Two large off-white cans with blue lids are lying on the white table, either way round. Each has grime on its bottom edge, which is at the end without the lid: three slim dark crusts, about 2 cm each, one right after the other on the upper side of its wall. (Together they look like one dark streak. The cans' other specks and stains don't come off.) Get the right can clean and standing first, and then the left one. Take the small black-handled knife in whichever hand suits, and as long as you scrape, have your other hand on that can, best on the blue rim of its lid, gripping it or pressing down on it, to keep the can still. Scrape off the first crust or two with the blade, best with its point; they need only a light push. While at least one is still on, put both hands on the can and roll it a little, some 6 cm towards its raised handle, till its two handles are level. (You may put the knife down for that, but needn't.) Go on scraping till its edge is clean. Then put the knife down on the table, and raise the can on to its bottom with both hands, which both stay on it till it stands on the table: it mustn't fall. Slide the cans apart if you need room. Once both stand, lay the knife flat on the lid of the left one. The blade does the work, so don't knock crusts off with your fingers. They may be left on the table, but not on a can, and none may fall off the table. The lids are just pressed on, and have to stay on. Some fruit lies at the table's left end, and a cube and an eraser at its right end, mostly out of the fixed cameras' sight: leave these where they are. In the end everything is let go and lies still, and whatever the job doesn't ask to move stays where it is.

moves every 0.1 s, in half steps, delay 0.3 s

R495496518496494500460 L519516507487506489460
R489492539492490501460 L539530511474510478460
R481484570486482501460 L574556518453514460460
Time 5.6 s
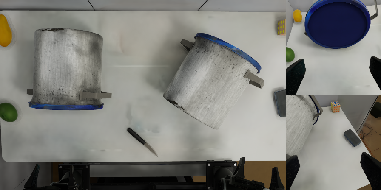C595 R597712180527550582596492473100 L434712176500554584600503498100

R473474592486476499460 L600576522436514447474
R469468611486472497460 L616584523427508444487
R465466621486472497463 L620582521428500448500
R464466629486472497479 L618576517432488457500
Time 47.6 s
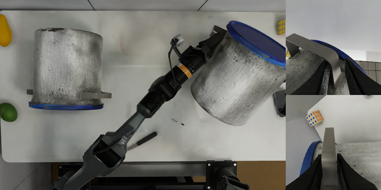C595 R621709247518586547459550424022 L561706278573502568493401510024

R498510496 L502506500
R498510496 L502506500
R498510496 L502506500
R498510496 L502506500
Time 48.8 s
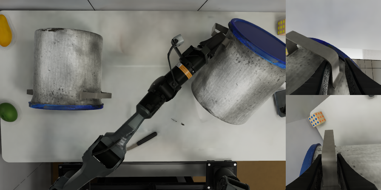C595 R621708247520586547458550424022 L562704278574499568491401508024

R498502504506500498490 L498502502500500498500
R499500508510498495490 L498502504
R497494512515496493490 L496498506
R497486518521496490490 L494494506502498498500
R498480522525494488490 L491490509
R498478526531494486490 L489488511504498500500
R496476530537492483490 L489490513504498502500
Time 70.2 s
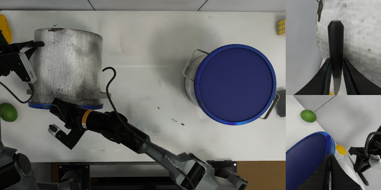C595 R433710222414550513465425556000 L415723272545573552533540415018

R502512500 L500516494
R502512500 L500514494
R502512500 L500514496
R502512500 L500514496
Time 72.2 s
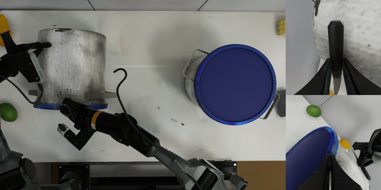C595 R442710221418555514463429560000 L421722271538578550531540414018

R562526501491506487500 L570486497503504510490
R560526501491506489500 L568488497503506510490
R556528502491504489500 L566490499503506508490
R552528502493504489500 L562492497503506508490
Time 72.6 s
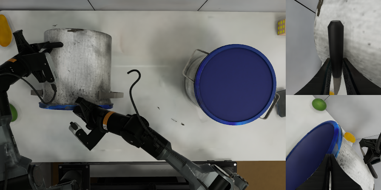C595 R452710221421560515462434564000 L430719271533580550527543414018

R544528503493504491500 L554494498502504506490
R540526503493504491500 L550496496500504506490
R528524504495502492500 L538500497
R516522503498500494500 L528502498
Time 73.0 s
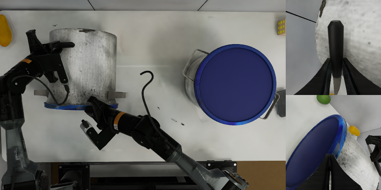C595 R460712221424563515461437568000 L438717271529581551523546414018

R510520503 L512476499506500500490
R508520503 L500450500514498499490
R506518504 L524410504521496486490
R506518504 L549370508526492474490
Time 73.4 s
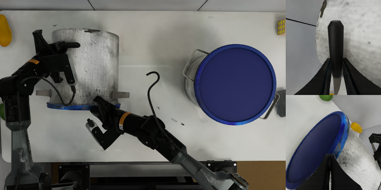C595 R464712221425565515461439569000 L441716271527581552521547414018

R506520504 L589342515531490455490
R504518504 L618324521532488443490
R506518504 L636332521527490434490
R506518504 L640342525521492430490
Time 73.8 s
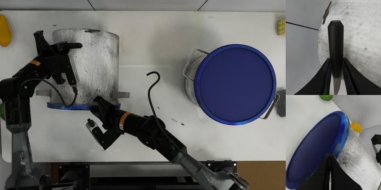C595 R464712221425565515461439569000 L445712271531579553525547416018

R504518504 L620372525509490431490
R506518504 L600404526497488432490
R506518504 L560446525492488446490
R504518504 L530470524491488459490
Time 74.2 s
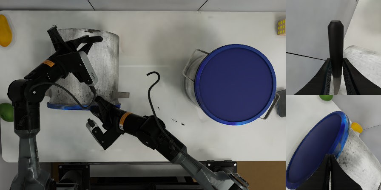C595 R464712221425565515461439569000 L467695273551563559543541419018

R506520504 L506476520498488476490
R506518504 L493476517503490486490
R504518504 L489468515507490491490
R504518504 L489464513509492491490
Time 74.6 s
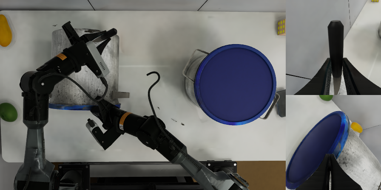C595 R464712221425565515461439569000 L478694276563555554554519418018

R506520504 L489464513509492493490
R506518504 L489464511509492493490
R504518504 L489462511510494495490
R504518504 L489464511510494495490
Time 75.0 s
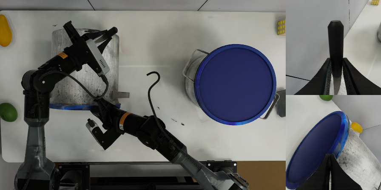C595 R464712221425565515461439569000 L478695276564554554555516418018

R506518504 L491464509510494495490
R506518504 L493466509510494495490
R504518504 L496470504508496497490
R506520504 L500476500506500498490
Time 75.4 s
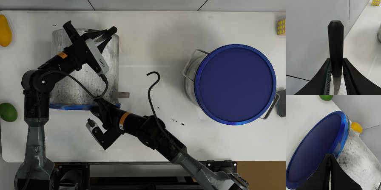C595 R464712221425565515461439569000 L478695277564554555556516419018

R506518504 L502480496
R506518504 L500488496
R504518504 L502496496
R504518504
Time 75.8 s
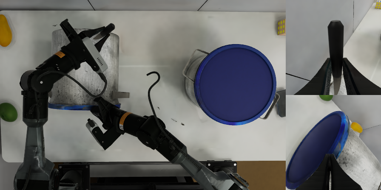C595 R464712221425565515461439569000 L477692278563551558559517421018

R506518504
R504518504
R504520504
R504518504
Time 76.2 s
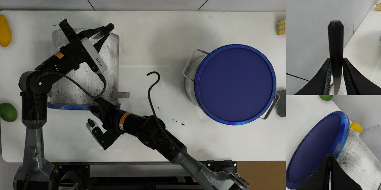C595 R464712221425565515461439569000 L477691278564550559559518421018

R504518504
R506518504
R504518504
R504518504 L485514507496496500490
R504518504 L471526516494494500490
R504518504 L472532520494494500490
R506518504 L480538524494496500490
R504518504 L490532527
R504520504 L498522530498498500490
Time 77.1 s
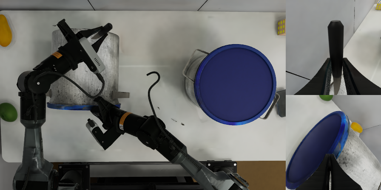C595 R464712221425565515461439569000 L475692279563551559560517422018

R504518504 L501520532500498502490
R504518504 L499518534502500502490
R504518504 L499518538
R504518504 L499518538502498502490
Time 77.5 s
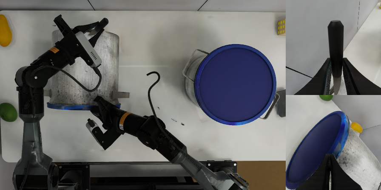C595 R464712221425565515461439569000 L473694282562551560561517422018

R506518504 L497520536502498502490
R506518504 L497520534502498502490
R504518504 L500506528504498502490
R504518504 L502496522506498502490
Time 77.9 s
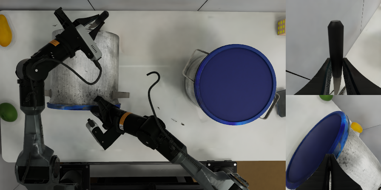C595 R464712221425565515461439569000 L473694287562549561560519422018

R504518504 L504484502
R506518504 L507478487504500500490
R506518504 L521488462498502500490
R504518504 L536494443494506500490
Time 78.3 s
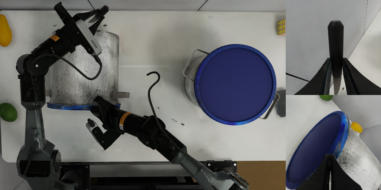C595 R464712221425565515461439569000 L473693290562547562560521423018

R504518504 L543512438490508501490
R504518504 L542524445488508501490
R504518504 L522532470488504501490
R504518504 L506532494492500501490
